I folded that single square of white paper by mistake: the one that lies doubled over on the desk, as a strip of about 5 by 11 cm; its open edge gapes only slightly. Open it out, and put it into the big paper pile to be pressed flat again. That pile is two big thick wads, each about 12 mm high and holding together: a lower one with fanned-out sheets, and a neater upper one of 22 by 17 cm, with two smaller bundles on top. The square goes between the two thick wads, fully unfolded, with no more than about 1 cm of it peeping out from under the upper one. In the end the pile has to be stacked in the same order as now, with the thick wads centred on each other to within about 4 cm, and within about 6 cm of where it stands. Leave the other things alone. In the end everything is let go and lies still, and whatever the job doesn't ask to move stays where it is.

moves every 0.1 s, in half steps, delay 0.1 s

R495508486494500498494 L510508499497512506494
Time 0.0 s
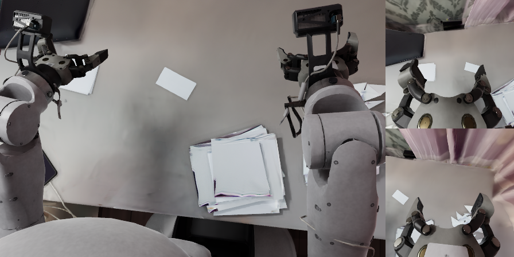C574 R520658323495557582600500506121e520654199 L399656332520560577597500475121e377650213

R492518471486498499494 L520518498493524513494
R484528451478498498484 L530528502488538521484
R483536439472498496487 L538536501484548525487
R479538436470498496482 L540534503486550527480
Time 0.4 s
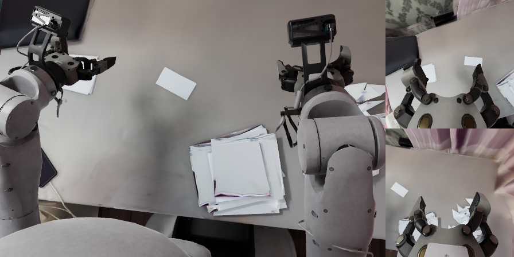C574 R517664313495569572600500507105e520654197 L406662331530570565586509450105e372648220

R481538435470498496488 L540536503486550529486
R479536436470496496481e527494492 L542538503484552529480e453470584
R480538433470496496487e580480495 L543538505484552527486e455462590
R480538433470496496481 L536542503484554529481
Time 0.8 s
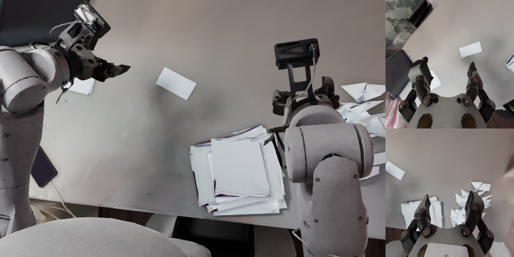C574 R512672299494584554600501508083e530649197 L415670331536583543558516420081e365643236

R486540433467496493487 L538542503484552529487
R496538432469492487481e674396560 L541542505484552529481e498454593
R501538434469492487487 L544542502484552529487e506446596
R497536436469494491482 L537546505485552531481
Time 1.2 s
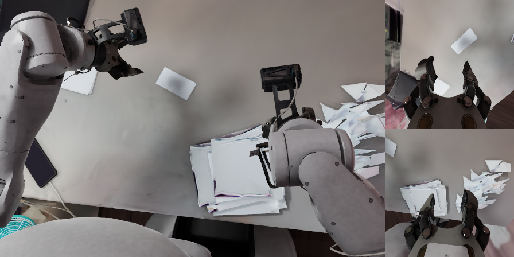C574 R507681284495594533599502510060e557636205 L424679331529594519519514403059e365635254

R493536438469496492487 L540548503484552529487
R493536438471496492481 L544548502484552527481e534416600
R491538439469496492487 L544548502484552527487e528358626
R490546449473496494486 L517552511489550533485e561322627
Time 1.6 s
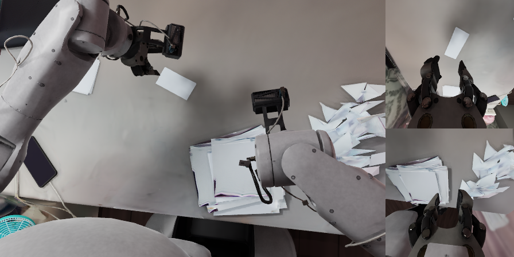C574 R503689270497600509599501512037e565626215 L435689329517598499480502402036e374621271

R495550462482496495492 L505556516489550535491e629306610
R494552476488500499495 L490564521493546535493e683332573
R495550490e495506506 L467568539497542536500e721376530
R498538496e499498510 L447552563505534534500e720420496
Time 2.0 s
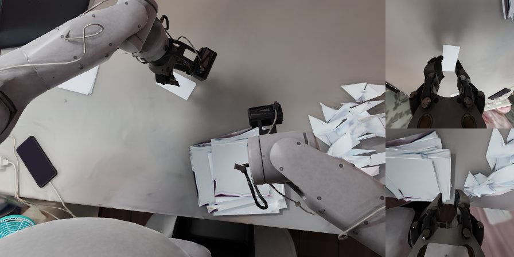C574 R502699265499600500599501513029e565626218 L444702320507598483458488410026e389603284

R502524500 L443532589512530529500e700462469
R504510502 L457494610520524522500e654476469
L479468614523520514500e612482473
L497456605523518510500e573486480
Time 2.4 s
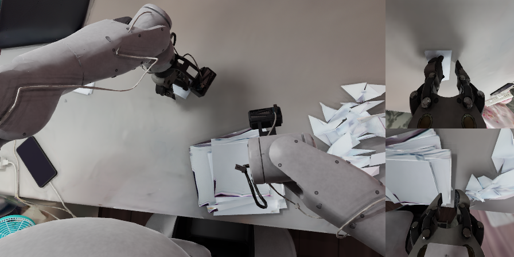C574 R503702265500600500599500513029e565626219 L436711322496598481453482414025e408598283

L504464568515512507500e533490491
L498486524504506504500
hold
Le492498505
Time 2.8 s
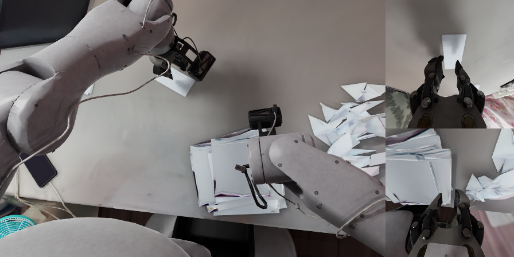C574 R503702265500600500599500513029e565626219 L437706331493599489448487415025e415597281

Le486498505
Le485498507
Le485498507
Le485498507
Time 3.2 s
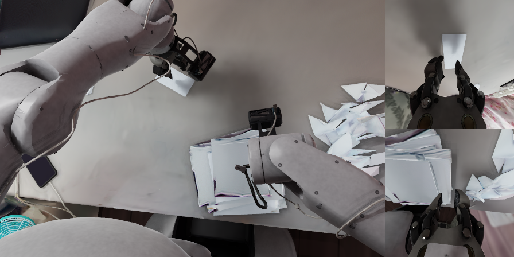C574 R503702265500600500599500513029e565626219 L437706331493599489448487416025e416597280

Le485498507
Le485496507
Le485496507
Le485496507
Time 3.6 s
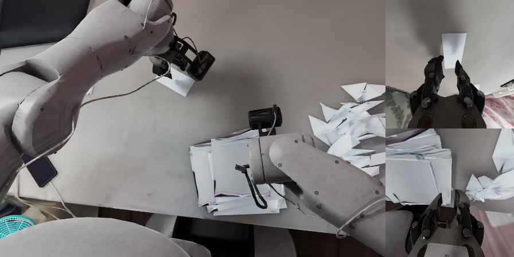C574 R503702265500600500599500513029e565626219 L437706331493599489448487415025e416598280

R500510498 L500512502502502498500
R500520494 L498524504506502496500
R499526490 L494532504506502498500
R499528490500498500500 L492532503506502498500
R499522492 L494524504
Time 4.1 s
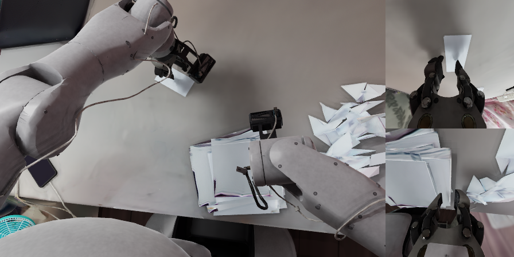C574 R503706264500600501599500513029e564627218 L437712332496600494446493416025e415600280

R499514492 L492516501502500500500
R500506496e502496506 L496508502
Re503494508 L496506500
L494506498
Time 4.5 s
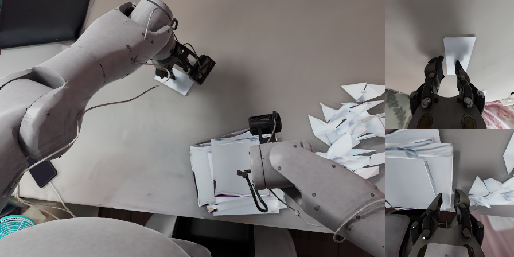C574 R503708263499600501599501514029e564627218 L437713333497600495446494416025e415602279

L494506497
L494506497
L494506497
L494506497
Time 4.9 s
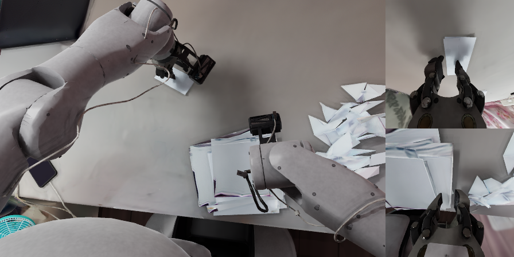C574 R503708263500600501599500514029e564627218 L437713333497600495446494416025e415602279

L494506497
L494506495
L494506495
L494506495
L494506495
L494506495
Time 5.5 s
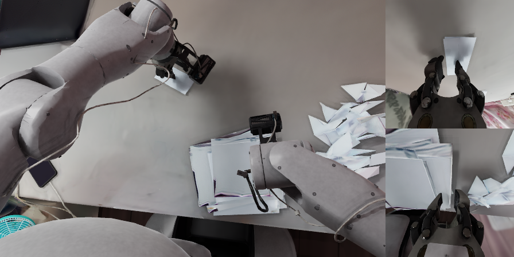C574 R503708263500600501599500514029e564627218 L437713333497600495446494416025e415600280

R498502500 L494498495506500498500
L494490495511500493500
R500500500 L500500500500500500500
L500500500500500500500
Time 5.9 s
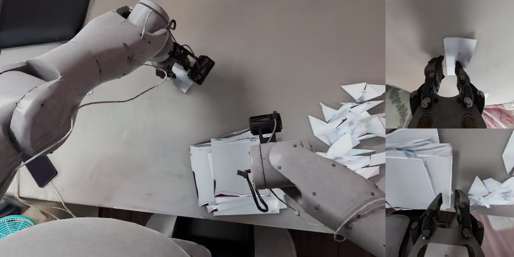C574 R503708263500600501599500514029e564627218 L436712332497600495446494416025e415597281

L511506515511502493500
L496500496
hold
hold
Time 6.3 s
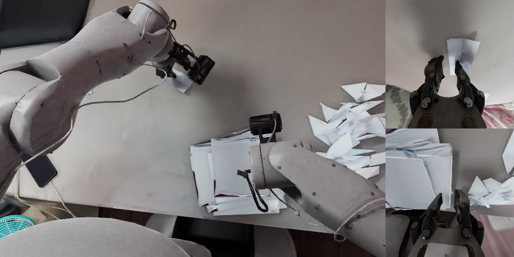C574 R503708263500600501599500514029e564627218 L437713334500600500445500416025e415597281

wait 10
L500496500
L500490500
L500486500
L502482504
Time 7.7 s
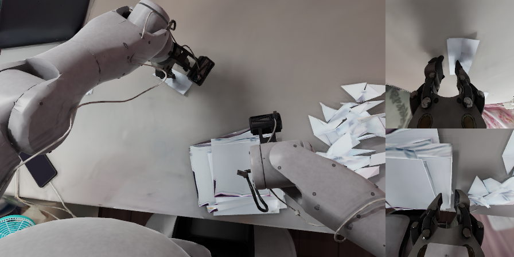C574 R503708263500600501599500514029e564627218 L437712333500600499445499416025e415595281

L502486504
L502488506e485490509
L500494504e483494507
L504496502
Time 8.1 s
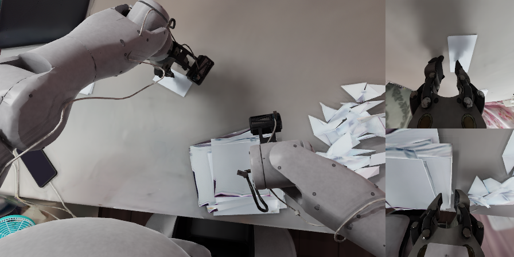C574 R503708263500600501599500514029e564627218 L437710333500600499445499416025e414593282

L500496502
L498496504
L498496506
hold
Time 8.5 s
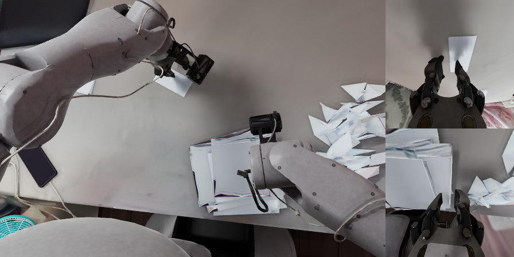C574 R503708263500600501599500514029e564627218 L437710333500600499445499416025e414592282

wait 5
R500502500 L496498496500498500500
L489498493
R500502500 L485500491500496502500
R500504500 L485502489500494502500
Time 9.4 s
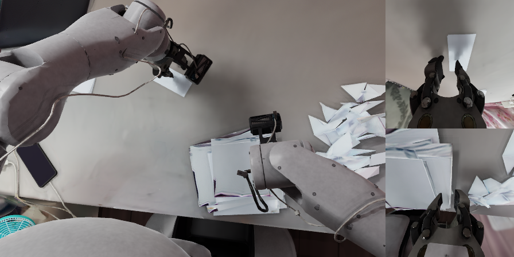C574 R503708263500600501599500514029e564627218 L435710333499600500447500415025e413591283

L491508493e482502505
L496514496e480516504
L504512496
L502508494
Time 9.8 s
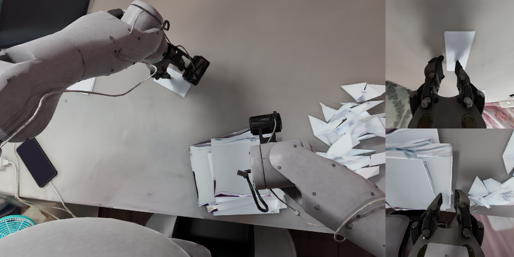C574 R503709263500600501599500514029e564627218 L435711332499600500448500414025e411591284

L500504498
hold
hold
hold
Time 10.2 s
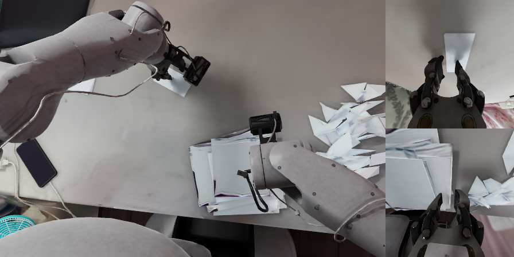C574 R503709263500600501599500514029e564627218 L434712332499600500448500414025e410591284

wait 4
R500502500498500500471 L500500500500500500476
R500502500498500500471 L500500500500500500476
R502502502500500498484 L500500500500500500488
R500498500500500500492 L500500500500500500494
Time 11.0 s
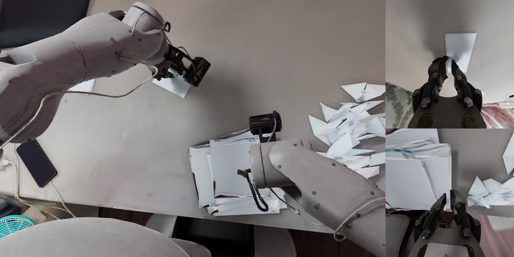C574 R503709263500600500599500514009e564627218 L434712332499600500448500414008e410592284

R500498500500500500492 L500500500500500500494
R502498500500500500492 L500500500500500500494
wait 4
L498482498504500498508
L496464498508500495500
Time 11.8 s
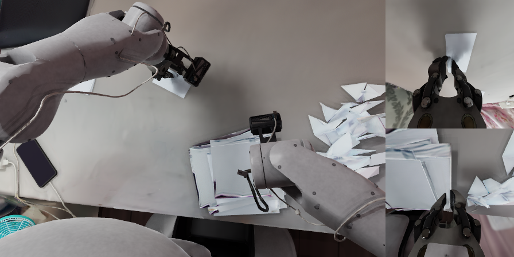C574 R503708263500600500599500514009e564627218 L435711331500600501448501415008e410589284

L494460500508500495500
L496466500506500496500e475454510
L498482498e477478508
L502492502
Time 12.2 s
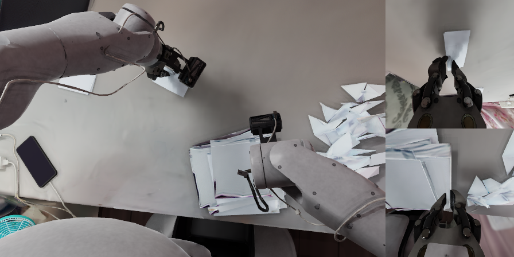C574 R503708263500600500599500514009e564627218 L434705331503600505448506415008e408581286

hold
hold
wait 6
L500508500498500502500
L500518500496500502500
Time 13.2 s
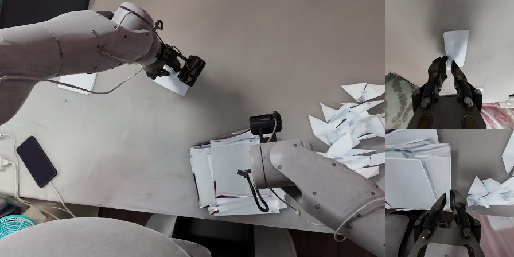C574 R503708263500600500599500514009e564627218 L434705332502600505448505415008e407582286

L502530500494500502500
L502534500492500505500
L502528500494500504514
L502520498e496534496
